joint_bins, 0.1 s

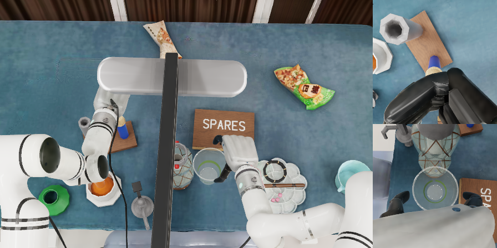R joints 53 -87 22 -122 -13 83 -55, 389 -98 125, 0 50 -86, 100 2 2, 97, tips -2 75 139, -10 162 145, -18 70 92, -34 75 80, -51 77 69. L joints -99 -74 17 -95 -8 51 42, 516 170 156, 0 0 -100, 97 -24 0, 51, tips 0 91 127, 16 135 147, 20 69 88, 37 74 78, 53 77 69. Camera 7 -18 1209, 42 0 -91, 0 -100 0

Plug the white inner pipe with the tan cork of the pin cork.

122 129 123 124 109 130 132 252 128 128 128 128 128 128 128 128 128 128 128 128 128 128 128 128 128 128 128 128 128 128 118 128 128 128 128 128 128 128 128 128 128 128 128 128 128 128
